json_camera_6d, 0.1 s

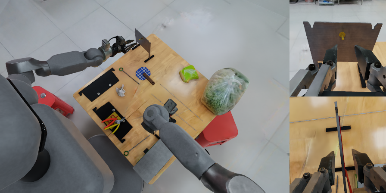R 113 119 944, 23 14 96, 73 62 -27, 29. L -68 -353 1147, 73 -45 51, 64 71 -29, 28. Camera 1111, 0 -38 -93
{"right": {"position": [0.113, 0.119, 0.944], "rotation": [0.637, -0.769, -0.042, 0.735, 0.623, -0.267], "gripper": 0.029}, "left": {"position": [-0.068, -0.353, 1.147], "rotation": [0.225, -0.541, -0.810, 0.642, 0.708, -0.294], "gripper": 0.028}}

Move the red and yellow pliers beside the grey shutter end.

{"right": {"position": [0.088, 0.101, 0.897], "rotation": [0.660, -0.751, -0.018, 0.723, 0.641, -0.259], "gripper": 0.041}, "left": {"position": [-0.068, -0.353, 1.147], "rotation": [0.225, -0.539, -0.812, 0.642, 0.709, -0.293], "gripper": 0.029}}
